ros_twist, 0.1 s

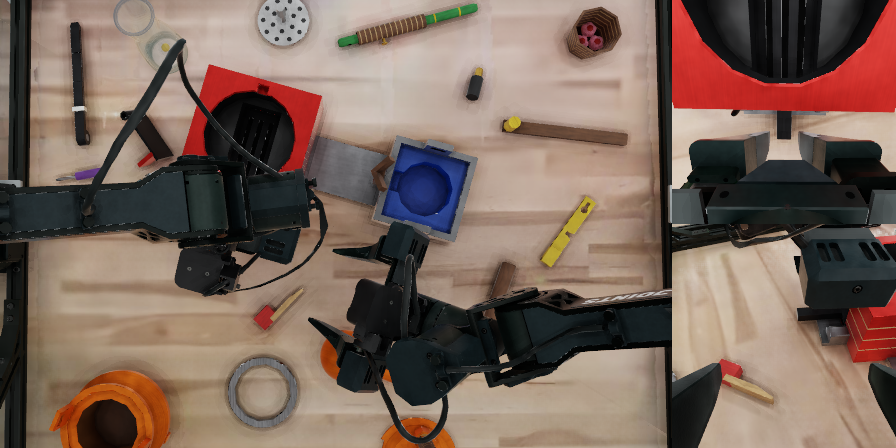R -49 15 110, 28 82 -51, 94 -34 -4, 80. L 30 147 50, -5 4 -100, -27 -96 -3, 27. Camera -4 4 865, 4 1 -100, -1 -100 -1

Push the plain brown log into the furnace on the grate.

right_twist: {linear: {x: -0.006, y: -0.032, z: 0.035}, angular: {x: -0.07, y: -0.06, z: 0.07}}
right_gripper: {position: 0.080}
left_twist: {linear: {x: 0.000, y: 0.000, z: 0.000}, angular: {x: 0.00, y: 0.00, z: 0.00}}
left_gripper: {position: 0.027}
